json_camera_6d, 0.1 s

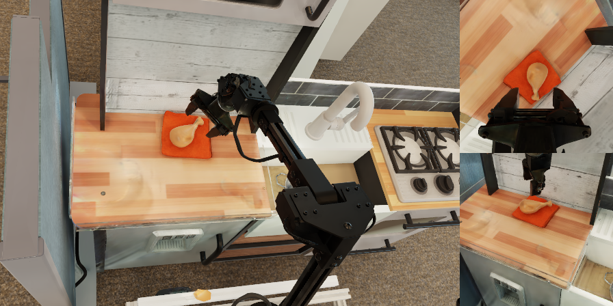R -51 -65 757, -47 27 84, -67 -73 -15, 48. Camera 876, 29 -45 -84
{"arm": {"position": [-0.051, -0.065, 0.757], "rotation": [-0.571, 0.632, -0.524, -0.669, -0.728, -0.148], "gripper": 0.048}}

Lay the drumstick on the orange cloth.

{"arm": {"position": [-0.049, -0.062, 0.754], "rotation": [-0.570, 0.634, -0.523, -0.685, -0.718, -0.124], "gripper": 0.049}}
